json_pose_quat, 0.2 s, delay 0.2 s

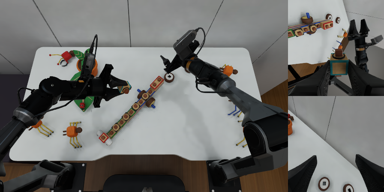R 457 -127 224, 77 43 -47, 60 -75 30, 85. L 267 66 282, 23 -81 -53, 47 -38 79, 31. Camera -1 -1 854, 38 -1 -93, -2 -100 1
{"right": {"position": [0.457, -0.127, 0.224], "rotation": [0.043, -0.779, -0.354, -0.515], "gripper": 0.085}, "left": {"position": [0.267, 0.066, 0.282], "rotation": [0.483, 0.832, 0.273, -0.018], "gripper": 0.031}}

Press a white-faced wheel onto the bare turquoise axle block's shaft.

{"right": {"position": [0.484, -0.145, 0.192], "rotation": [0.037, -0.865, -0.214, -0.453], "gripper": 0.086}, "left": {"position": [0.259, 0.110, 0.273], "rotation": [0.422, 0.869, 0.245, 0.082], "gripper": 0.000}}
